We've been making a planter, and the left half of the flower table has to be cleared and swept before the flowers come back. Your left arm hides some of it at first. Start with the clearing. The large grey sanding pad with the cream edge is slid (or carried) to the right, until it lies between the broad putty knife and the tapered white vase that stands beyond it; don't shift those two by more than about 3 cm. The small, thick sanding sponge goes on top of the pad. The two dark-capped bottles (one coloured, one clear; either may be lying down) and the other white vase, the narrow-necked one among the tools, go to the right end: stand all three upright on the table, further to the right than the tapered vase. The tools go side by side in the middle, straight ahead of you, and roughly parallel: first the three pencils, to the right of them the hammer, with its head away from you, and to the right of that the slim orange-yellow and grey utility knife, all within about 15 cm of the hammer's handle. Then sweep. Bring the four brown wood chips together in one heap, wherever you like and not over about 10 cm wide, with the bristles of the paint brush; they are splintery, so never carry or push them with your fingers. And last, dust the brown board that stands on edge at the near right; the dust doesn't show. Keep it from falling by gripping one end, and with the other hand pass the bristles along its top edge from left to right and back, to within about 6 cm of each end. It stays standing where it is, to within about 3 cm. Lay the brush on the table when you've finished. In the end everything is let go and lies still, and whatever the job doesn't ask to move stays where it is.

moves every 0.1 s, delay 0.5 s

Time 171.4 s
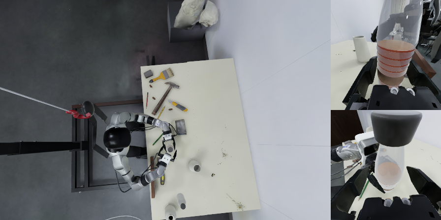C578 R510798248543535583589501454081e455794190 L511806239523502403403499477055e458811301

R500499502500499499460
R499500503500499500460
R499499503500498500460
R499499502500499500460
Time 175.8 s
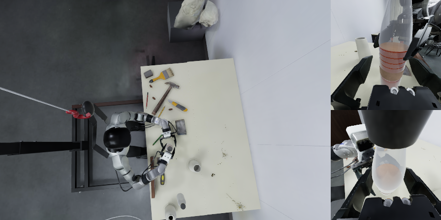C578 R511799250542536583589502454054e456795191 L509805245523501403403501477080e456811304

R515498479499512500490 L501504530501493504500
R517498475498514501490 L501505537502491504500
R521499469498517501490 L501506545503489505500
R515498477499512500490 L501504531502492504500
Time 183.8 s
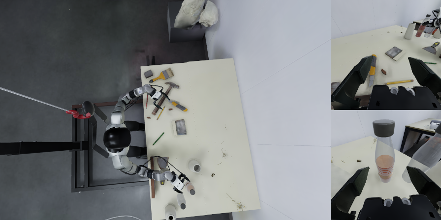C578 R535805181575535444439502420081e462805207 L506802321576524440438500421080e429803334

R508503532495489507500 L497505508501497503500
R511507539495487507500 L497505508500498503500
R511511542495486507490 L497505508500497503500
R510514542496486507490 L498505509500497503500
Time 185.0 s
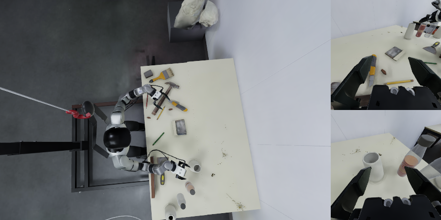C578 R539800205582542462461495408073e468802214 L506802321576524440438500421080e429803334

R502514541495489505500 L498505509501497503500
R501510531495491504500 L498505508501497503500
R500510531496491503500 L498505508500498503500
R498512535496490503500 L498505508500498503500
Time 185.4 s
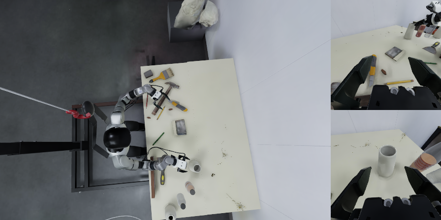C578 R541805218584547473473493404073e469802218 L506802321576524440438500421080e429803334

R498513542496488504500 L498505508500497503500
R498509531496491503500 L498505508501497503500
R497510530495491503500 L497504508501498503500
R495512535495490503500 L497505508501498503500
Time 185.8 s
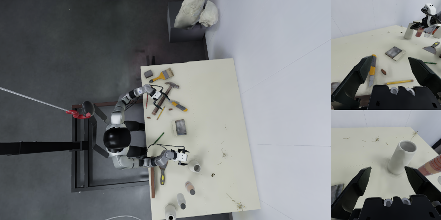C578 R542808229584551482484492402073e470802222 L506802321576524440438500421080e429803334

R494513541495488503500 L497505508501498503500
R495509530496491502500 L498505509501497503500
R494509530496491502500 L498505508501497503500
R492510535496490503500 L498505508501497503500
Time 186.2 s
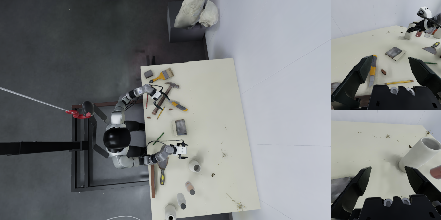C578 R541812241584554491496491401073e470802226 L506802321576524440438500421080e429803334

R491512541496488503500 L497505508501498503500
R493509530495491502500 L497505508500498503500
R491509529495491501500 L497505508500498503500
R488510534496489502500 L498505509501497503500
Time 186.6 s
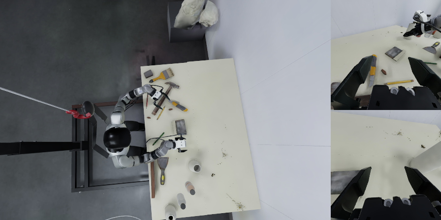C578 R540816252582557500507489401073e470802230 L506802321576524440438500421080e429803334

R487511539496488502500 L498505509501497503500
R490508530496490501500 L498505508501497503500
R488508527496491501500 L497505508501497503500
R487508528496490501500 L497505508501498503500
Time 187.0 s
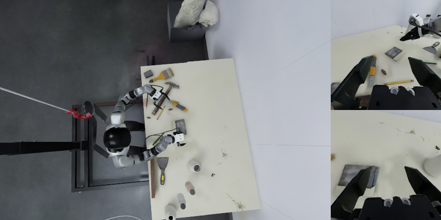C578 R537819264580560508518489402073e470801234 L506802321576524440438500421080e429803334

R486508530496490500500 L497505508500498503500
R488507526496491500500 L498505509500497503500
R491506519496493500500 L498505509500497503500
R492504515496494499500 L498505509501497503500
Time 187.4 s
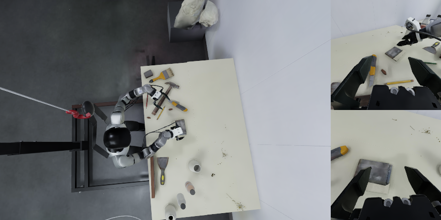C578 R534822275576563517529489405073e470800238 L506802321576524440438500421080e429803334

R492504513496495499500 L498505508501497503500
R493503512497495499500 L498505508500498503500
R494503510497496499500 L498505508500498503500
R495502509497496499500 L498505508500498503500
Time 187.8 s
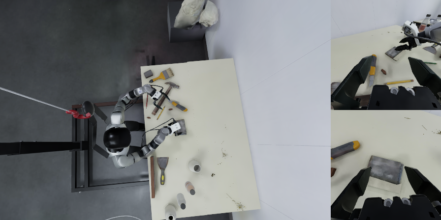C578 R530824283573564523538490408073e469799241 L506802321576524440438500421080e429803334

R494501510496496499500 L497505508501497503500
R494502509496496499500 L497505508501497503500
R495502508497496499500 L498504507501498503500
R497501504497497498500 L498504508500498503500
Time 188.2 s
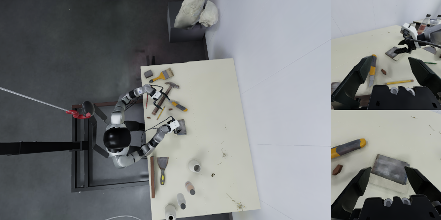C578 R528825288571565526542490410073e469798243 L506802321576524440438500421080e429803334

R498500503497498498500 L498505508500498503500
R498500502497498498500 L498506509501497503500
R498500502497498498500 L498505508501497503500
R498500502497498498500 L497505508501497503500
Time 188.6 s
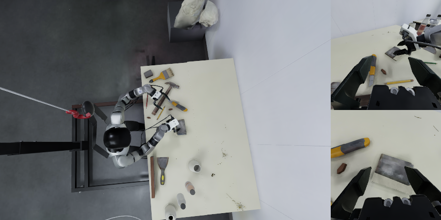C578 R527826290570566527544490411073e469798244 L506802321576524440438500421080e429803334

R498500502497498498500 L497505507501498503500
R498500502497498498500 L497505508501498503500
R498500502 L498505508500498503500
R499500501 L498505508500497503500
